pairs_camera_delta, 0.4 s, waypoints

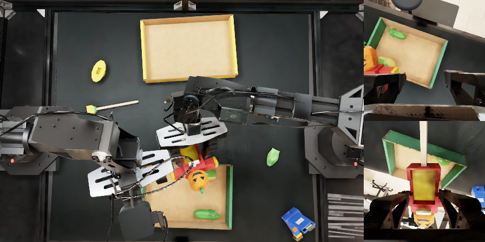R 24 94 646, -1 65 76, 96 -20 18, 51. L -80 132 563, 13 50 85, -95 31 -4, 51. Camera 847, 0 -7 -100

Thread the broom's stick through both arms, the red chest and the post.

R: position x=+17 y=-40 z=+27 rotation rx=+9.2 ry=-6.3 rz=-9.2 grip=-13 | L: position x=-34 y=-24 z=+36 rotation rx=+2.7 ry=-4.7 rz=-11.7 grip=-1
